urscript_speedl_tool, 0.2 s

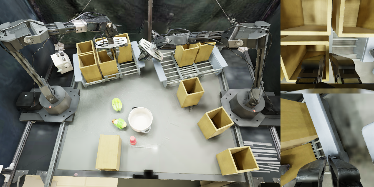R -23 736 633, -62 77 16, 75 64 -16, 2. L -155 697 606, 0 100 0, 97 0 26, 6. Camera 831, -2 87 49, 100 3 0

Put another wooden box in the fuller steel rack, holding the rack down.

speedl(in_tool([-0.003, -0.001, -0.001, -0.02, -0.01, -0.02]), a=5) # right
rq_move(243) # right
speedl(in_tool([0.000, -0.002, 0.001, 0.00, 0.00, 0.00]), a=5) # left
rq_move(255) # left
